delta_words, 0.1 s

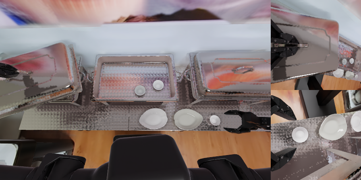R 552 830 78, -46 88 13, 27 0 96, 89. L -567 483 261, 45 88 16, 33 0 -95, 10. Camera 903, -3 94 33, 100 3 0

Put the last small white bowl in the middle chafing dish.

R left 3 down 6 tipaway 0 open 1 L right 0 tipaway 0 close 10
